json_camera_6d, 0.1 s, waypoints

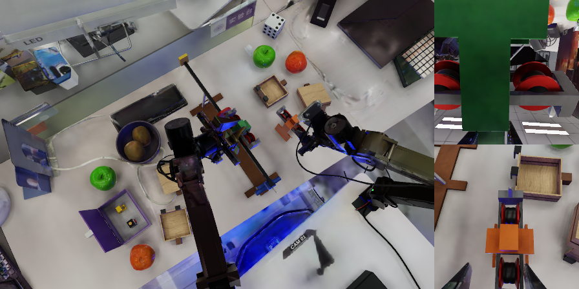R 259 -49 961, -48 -28 83, 74 -63 21, 39. L 62 -49 831, 79 -42 45, -57 -78 27, 22. Camera 1062, 1 -23 -97
{"right": {"position": [0.259, -0.049, 0.961], "rotation": [-0.469, -0.720, -0.512, 0.745, -0.634, 0.209], "gripper": 0.039}, "left": {"position": [0.062, -0.049, 0.831], "rotation": [-0.241, 0.470, 0.849, -0.569, -0.777, 0.269], "gripper": 0.022}}

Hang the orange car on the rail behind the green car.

{"right": {"position": [0.261, -0.060, 0.954], "rotation": [-0.443, -0.702, -0.558, 0.766, -0.619, 0.171], "gripper": 0.038}, "left": {"position": [0.062, -0.059, 0.815], "rotation": [-0.205, 0.409, 0.889, -0.545, -0.803, 0.244], "gripper": 0.000}}
